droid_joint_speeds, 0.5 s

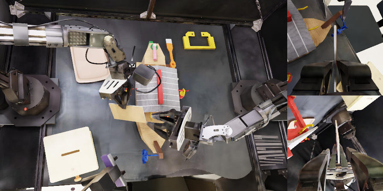R joints 27 9 12 -66 43 -62, -125 49 222, 27 81 -52, -74 52 42, 31. L joints 10 -13 28 -43 68 49, -74 135 217, -60 -31 -74, -76 50 42, 3. Camera -255 197 861, 31 -18 -93, -4 -98 18

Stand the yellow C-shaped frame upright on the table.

[-0.09, -0.14, 0.04, 0.18, 0.17, 0.11, 0.32, -0.05, 0.00, -0.11, 0.11, 0.12, -0.53, 1.00]
